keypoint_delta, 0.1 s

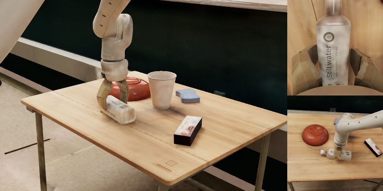R -102 475 1240, 0 100 0, 84 0 54, 108. Camera 513, 0 34 94, 100 0 0

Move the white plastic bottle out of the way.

R501508499496500498504500502
